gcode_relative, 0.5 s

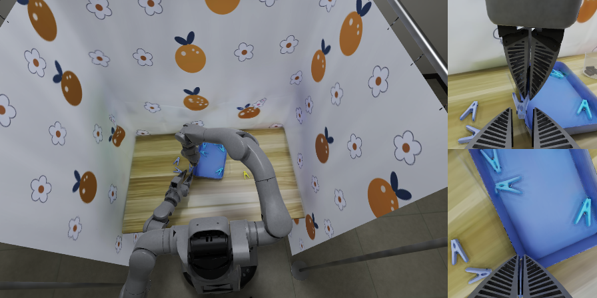R 478 96 93, 0 0 -100, -60 -80 0, 3. L 424 129 97, 83 -31 -47, -35 -94 1, 29. Camera -146 -44 1385, 48 -3 -88, -8 -100 -1

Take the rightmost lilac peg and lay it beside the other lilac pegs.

T1 G91 G1 X-0.1 Y0.2 Z0.6 A0.0 B0.0 C0.0 S0.0
T2 G91 G1 X8.6 Y-3.0 Z-5.1 A0.2 B0.1 C0.0 S29.8
